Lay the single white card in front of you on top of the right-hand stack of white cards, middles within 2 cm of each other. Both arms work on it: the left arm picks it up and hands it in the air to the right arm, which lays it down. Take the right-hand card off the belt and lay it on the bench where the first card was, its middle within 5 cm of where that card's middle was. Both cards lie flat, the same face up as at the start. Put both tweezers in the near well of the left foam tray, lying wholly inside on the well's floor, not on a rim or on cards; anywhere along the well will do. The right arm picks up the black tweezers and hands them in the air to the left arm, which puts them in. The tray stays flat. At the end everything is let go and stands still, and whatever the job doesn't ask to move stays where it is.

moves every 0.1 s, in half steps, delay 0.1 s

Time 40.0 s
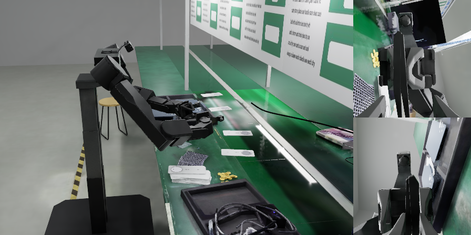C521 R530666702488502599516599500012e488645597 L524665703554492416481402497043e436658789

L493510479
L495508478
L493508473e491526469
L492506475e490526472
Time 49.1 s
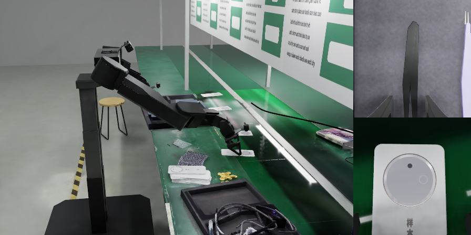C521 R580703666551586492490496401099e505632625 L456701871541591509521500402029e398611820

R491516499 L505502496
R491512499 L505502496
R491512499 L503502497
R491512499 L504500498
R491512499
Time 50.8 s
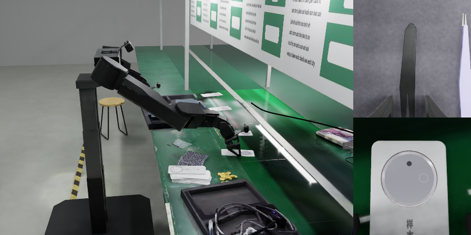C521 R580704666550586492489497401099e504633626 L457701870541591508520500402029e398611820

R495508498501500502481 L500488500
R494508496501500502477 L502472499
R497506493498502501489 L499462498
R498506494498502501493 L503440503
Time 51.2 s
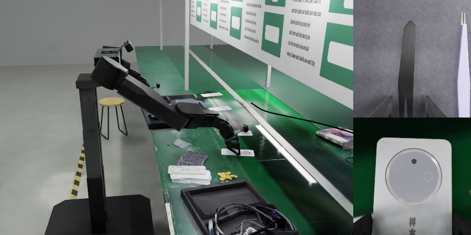C521 R579705667550586494491499400075e504633626 L456700870541591508522498402029e398610820

R498504496500500500494 L510426504
R499496492498500501494 L509426501
R498490496500500500504 L507432495
R500462504 L508444492501506502500
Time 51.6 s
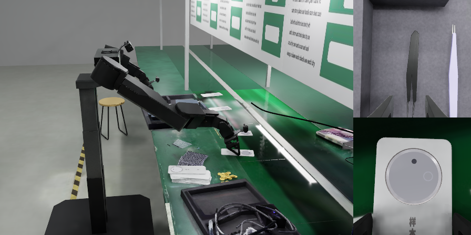C521 R579705667550586494490498401075e504633625 L456689871542590508523498403029e398598822

R502436504 L508452492502506504500
R503412512500494494500 L510466492
R504396524501492491500 L498480490503508512500e572438496
R485408552502482488500 L501494487500504504500e542470497
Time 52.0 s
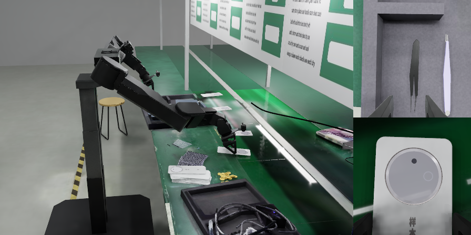C521 R574698667544589492488497401075e504631622 L458678873546588510523499403029e407583822

R461432568502474488500 L489510485499506509500
R425462586501468493500 L501504487
R407476593501466493500e490522502 L504502490
R391484602502464495500e488528514 L502502490
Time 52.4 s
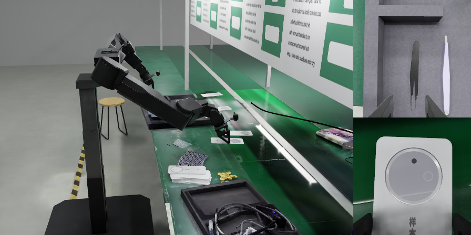C521 R562691680548588499504496400075e505631621 L456679872542590510522501402029e410581822

R383488610506466498500 L504502490
R388480610504464494500 L502502490
R387472623506460493500 L502500495
R383476623504460494500
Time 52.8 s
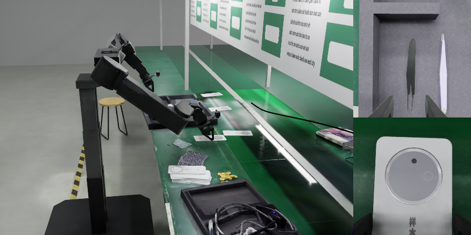C521 R542693693546588506519497402075e503635624 L456679871542590509521500402029e411581822

R383480614504462494500
R384482612505464496500 L503496501
R383482610505464496500e486518580
R396480603504466494500e482516577
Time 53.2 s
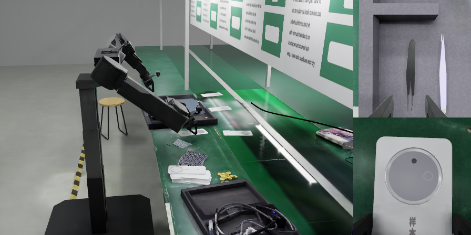C521 R517693715544588518542497410075e501639638 L457679871542590509520500402029e411580822

R402486591504470498500
R433496567502476495500
R457504553504478494500
R481518527502484495500
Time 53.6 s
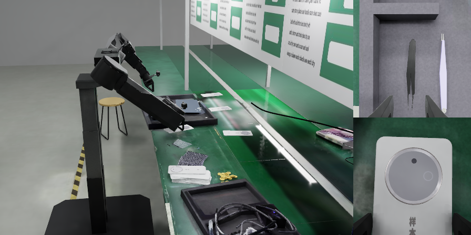C521 R500695728538589526557499418075e497643648 L457679871542590509520500402029e411580822

R500524511502490495500
R514510503501496493500e492514490
R515496500e498506494
R516486506
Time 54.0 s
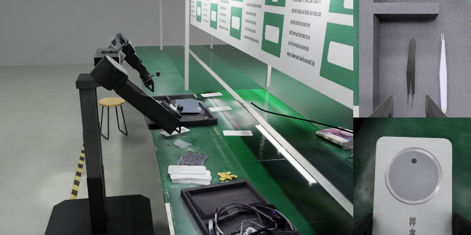C521 R497700730537589528561499421075e495646649 L456679871542590509520500402029e411580822

R518482507502500495500
R518482506502500495500
R519482505504500494500
R515484505502500495500
R510486504
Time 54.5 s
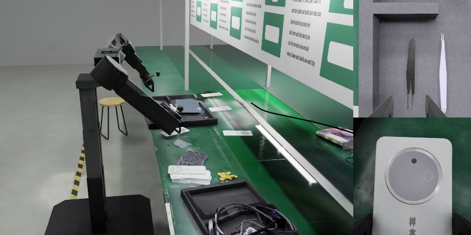C521 R498700730538588528561499420075e494647649 L457679871542590509520500402029e411580822

R508490503
R503496501
hold
hold
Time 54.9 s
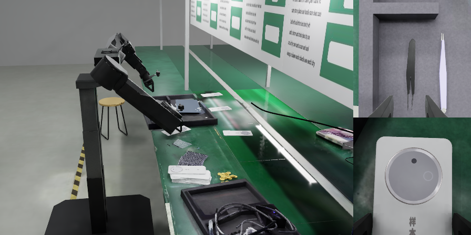C521 R500699730539588528561499421075e495646649 L457679871542590509520500402029e411580822

R498510501
R499518503
R498520501
R497524497
R495524498
R495520498
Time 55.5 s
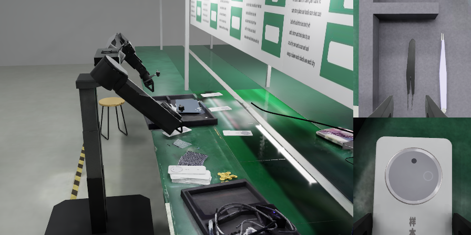C521 R500701731540587528561498421075e494647649 L457679871542590509520500402029e411580822

R497520497
R497520497
R496522495
R494518496499500503520
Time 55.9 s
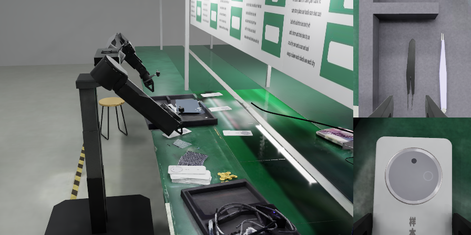C521 R500703731540587528561498421075e493648649 L457679871542590509520500402029e411580822

R497512497499500503520
R497508499501502502514
R497506499
R495508498
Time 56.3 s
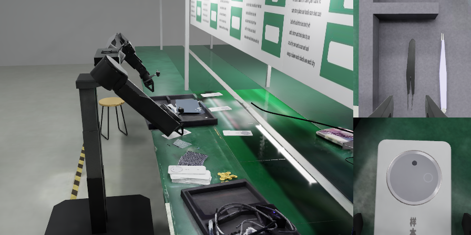C521 R500703731540587529561498421093e493649648 L457679871542590509520500402029e411580822

R495508498
R497508497
R499504498
hold
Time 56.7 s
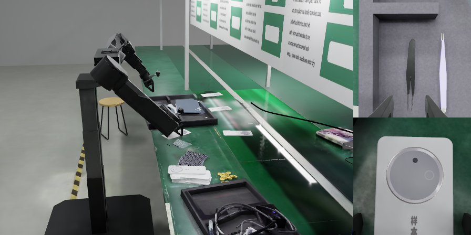C521 R499704731540587529561499421093e492649648 L457679871542590509520500402029e411580822

hold
R499490498
R498480501
R499454503
R500430506
R505414511502494495500
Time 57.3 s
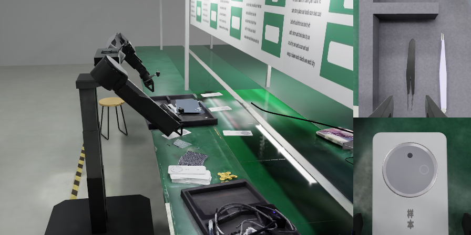C521 R500700729538589526559499419093e494646649 L457679871542590509520500402029e411580822

R500416511502494495500
R495436509503494497500e518470507
R490450513505492496500e509484505
R488476512
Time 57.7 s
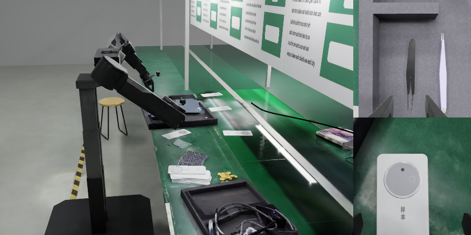C521 R502689729540588526559497419093e499640649 L457679871542590509520500402029e411580822

R491484510
R493488509
R493488509
R493488509
R493488509
